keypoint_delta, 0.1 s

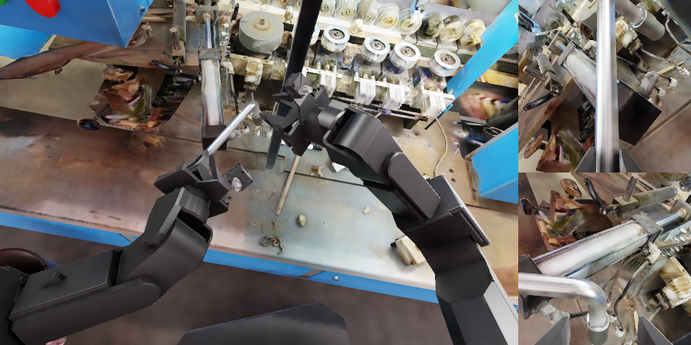R 61 396 329, -69 38 62, 55 -28 79, 39. L -51 427 235, 14 31 94, 63 70 -33, 14. Camera 766, 8 89 44, 100 -9 0

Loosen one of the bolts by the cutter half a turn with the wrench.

R506502493499506493504505501 L499500501490487506507506497
